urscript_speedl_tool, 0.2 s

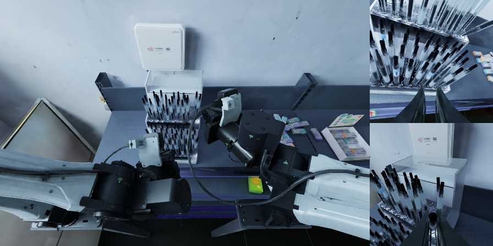R 59 341 309, -49 15 86, 87 8 48, 9. L -47 426 214, 24 48 84, 93 -36 -6, 16. Camera 576, 0 79 61, 100 0 0

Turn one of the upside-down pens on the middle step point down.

speedl(in_tool([-0.018, 0.008, -0.006, 0.00, -0.04, -0.01]), a=5) # right
rq_move(255) # right
speedl(in_tool([0.000, 0.000, 0.000, 0.00, 0.00, 0.00]), a=5) # left
rq_move(215) # left
